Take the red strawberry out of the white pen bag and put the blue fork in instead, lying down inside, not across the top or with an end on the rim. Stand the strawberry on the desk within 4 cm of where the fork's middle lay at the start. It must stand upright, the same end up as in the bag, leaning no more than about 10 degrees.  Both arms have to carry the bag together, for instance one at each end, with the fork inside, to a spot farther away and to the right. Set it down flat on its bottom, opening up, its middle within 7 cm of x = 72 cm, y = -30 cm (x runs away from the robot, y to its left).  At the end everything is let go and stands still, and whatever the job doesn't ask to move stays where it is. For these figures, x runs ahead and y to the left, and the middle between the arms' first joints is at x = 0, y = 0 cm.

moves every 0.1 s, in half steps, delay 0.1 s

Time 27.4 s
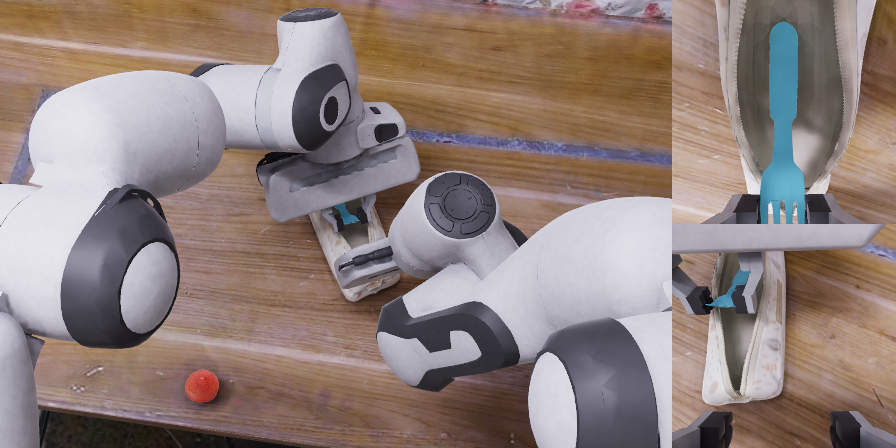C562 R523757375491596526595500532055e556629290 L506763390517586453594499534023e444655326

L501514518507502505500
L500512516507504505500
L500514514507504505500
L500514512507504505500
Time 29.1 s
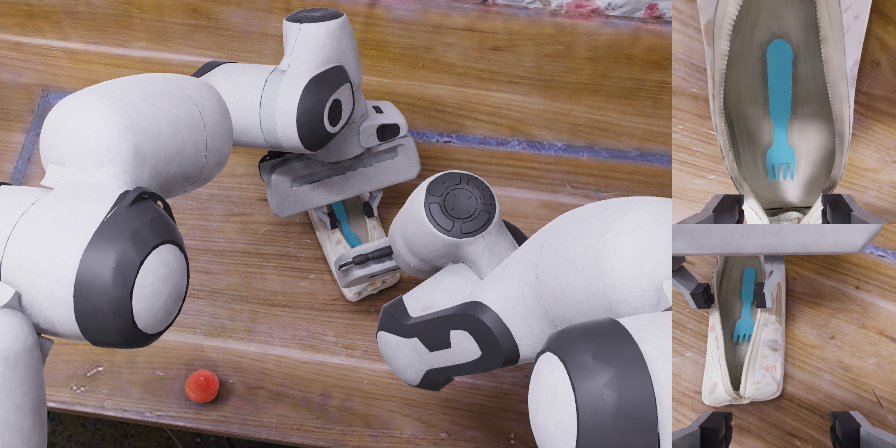C562 R523757376491596526595500532055e556630291 L504765395515589457595500532047e446657327

R463522564 L455486551513500504500
R468522555 L462486544510500502506
R475522546 L469490535509500503506
R480518539 L472490530508502501505
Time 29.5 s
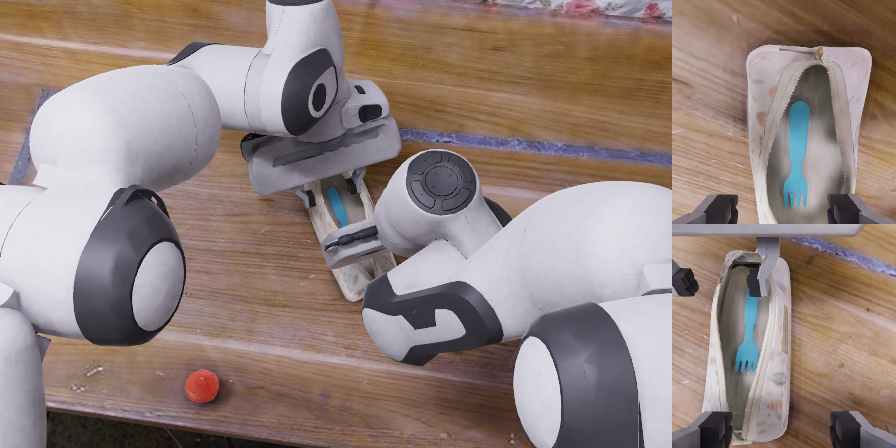C562 R519759384491596527594500533055e555633295 L498763402512592462595501532052e445657327

R483514533 L476492526506502501500
R484512527 L479494521
R483510523 L481494519504500501500
R485508520 L482494517
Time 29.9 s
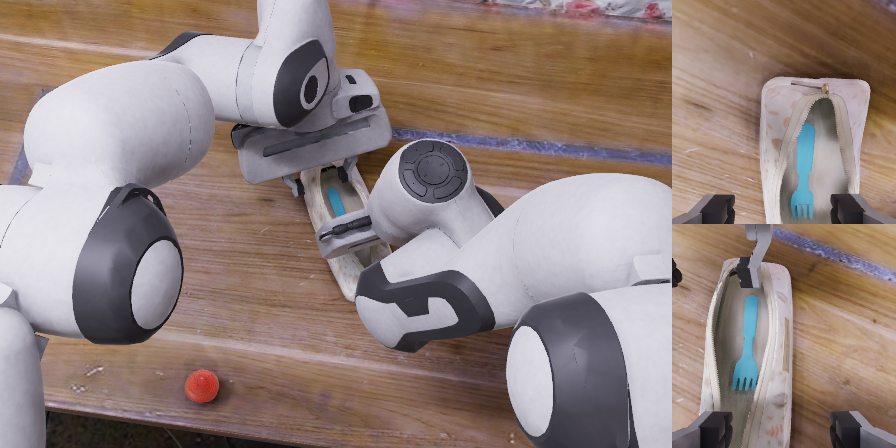C562 R517760387491596527594500533055e554636298 L496762405511593465595501532052e444657328

R485508520 L482496517504500499500
R485508520 L482496517
R487508518 L486498514
R488508514 L489498510
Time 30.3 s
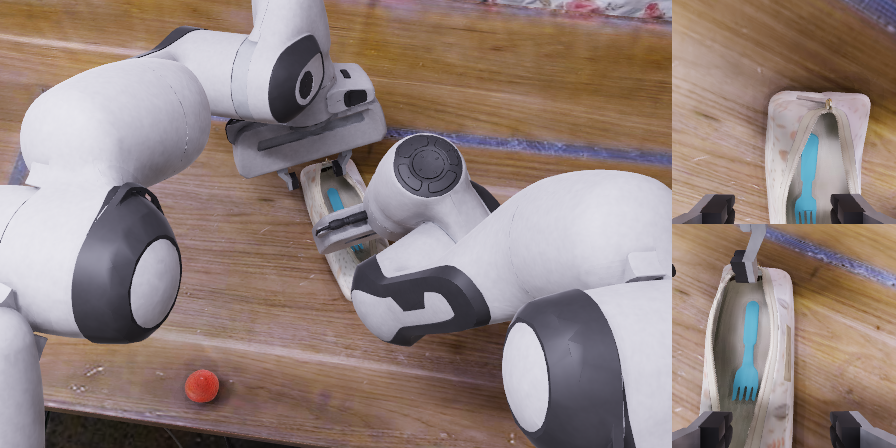C562 R516760389491596527594500533055e554637299 L494761407511594467595500532052e444657328

R491506509 L495500505
R491506507 L496500503
R493504507 L496500503
R493504507 L496500503
R493504507 L496500503
R491504505 L496500503
R491506505 L496500503
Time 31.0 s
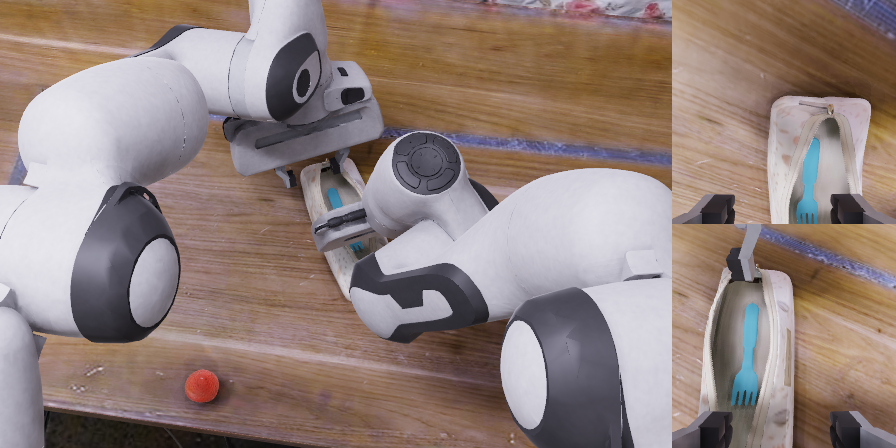C562 R516760389491596527594500533055e554637299 L493761408511594467595500532052e443657328

R493504505
R493504505
R495504505
R495502505
